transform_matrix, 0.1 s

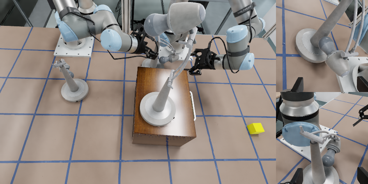R 268 148 239, -48 65 -59, 81 58 -2, 88. L 272 366 152, -50 -61 -62, -85 21 48, 87. Camera 869 26 825, -50 6 -87, 1 100 7
right matrix: -0.329 0.814 -0.478 0.268 0.495 0.580 0.647 0.148 0.804 -0.023 -0.594 0.239; gripper: 0.088
left matrix: 0.164 -0.850 -0.501 0.272 -0.766 0.210 -0.607 0.366 0.621 0.483 -0.617 0.152; gripper: 0.087

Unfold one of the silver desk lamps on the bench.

right matrix: -0.329 0.797 -0.506 0.255 0.457 0.603 0.654 0.152 0.826 -0.016 -0.563 0.226
left matrix: 0.123 -0.847 -0.517 0.258 -0.719 0.283 -0.634 0.365 0.684 0.450 -0.574 0.144; gripper: 0.088
